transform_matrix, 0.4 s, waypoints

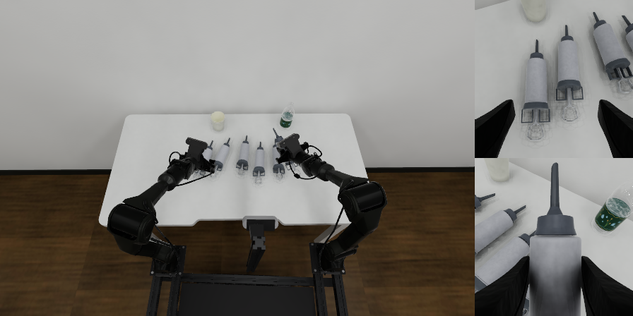R 420 -160 152, 74 29 -61, 46 -87 15, 43. L 356 175 169, 61 -23 -76, -34 -94 2, 79. Camera -164 45 1079, 50 -1 -87, -1 -100 0
right matrix: 0.488 0.464 0.739 0.420 0.394 -0.873 0.288 -0.160 0.779 0.150 -0.609 0.152; gripper: 0.043
left matrix: 0.718 -0.343 0.606 0.356 -0.250 -0.939 -0.235 0.175 0.650 0.017 -0.760 0.169; gripper: 0.079

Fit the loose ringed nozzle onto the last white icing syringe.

right matrix: 0.740 0.317 0.593 0.442 0.286 -0.947 0.149 -0.204 0.609 0.059 -0.791 0.115; gripper: 0.031
left matrix: 0.694 -0.331 0.640 0.364 -0.234 -0.943 -0.236 0.176 0.681 0.014 -0.732 0.176; gripper: 0.080
